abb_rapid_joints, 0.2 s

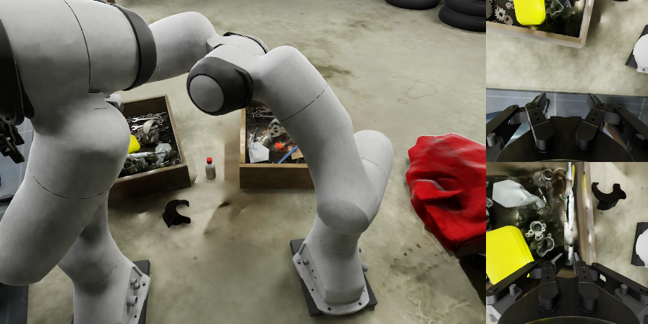R joints 51 46 8 -70 0 104 98, 367 309 154, -19 -12 -98, -98 -6 20, 18. L joints 69 -36 -32 -154 -21 120 78, 292 503 273, 0 0 -100, -94 -34 -1, 70. Camera -356 -4 794, 70 -10 -71, -14 -99 0
T_ROB_R: MoveAbsJ [51.3,46.1,7.8,-70.1,0.1,104.5,98.3], vmax, fine, tool0;
T_ROB_R: g_MoveTo 17.7;
T_ROB_L: MoveAbsJ [68.8,-36.3,-31.5,-153.6,-20.8,120.1,78.2], vmax, fine, tool0;
T_ROB_L: g_MoveTo 69.8;

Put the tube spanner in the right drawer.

T_ROB_R: MoveAbsJ [47.8,34.7,8.3,-87.8,-0.2,110.7,91.3], vmax, fine, tool0;
T_ROB_R: g_MoveTo 0.0;
T_ROB_L: g_MoveTo 69.7;
